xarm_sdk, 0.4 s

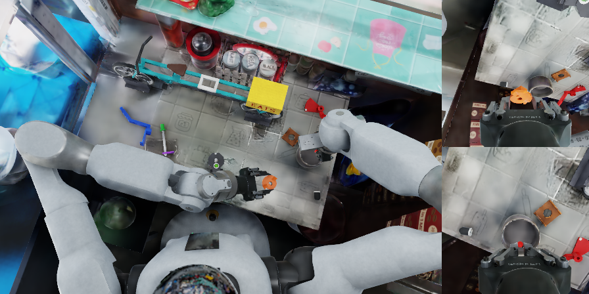R 320 -365 94, 0 -9 -100, 100 9 0, 11. L 225 -194 161, 6 -71 -70, 100 8 0, 43. Camera 160 -41 1182, 17 -1 -98, -6 -100 0
right.set_servo_cartesian([320.0, -364.9, 93.7, -179.8, 4.9, 95.1])
right.set_gripper_position(89)
left.set_servo_cartesian([224.8, -193.6, 161.4, -180.0, 45.4, 94.7])
left.set_gripper_position(357)

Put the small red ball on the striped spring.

right.set_servo_cartesian([321.2, -364.2, 94.4, -180.1, 4.9, 95.2])
right.set_gripper_position(0)
left.set_servo_cartesian([246.4, -142.9, 175.6, -179.2, 53.7, 99.6])
left.set_gripper_position(245)
